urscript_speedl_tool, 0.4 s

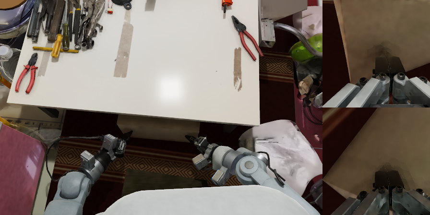R 100 1072 228, -61 60 51, -45 -80 40, 0. L -118 1072 246, 56 43 71, 83 -25 -50, 0. Camera 901, 0 95 31, 100 0 0

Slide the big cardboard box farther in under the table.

speedl(in_tool([-0.060, 0.026, 0.035, -0.09, -0.09, -0.10]), a=5) # right
rq_move(255) # right
speedl(in_tool([0.035, -0.032, 0.060, 0.03, 0.15, 0.08]), a=5) # left
rq_move(255) # left
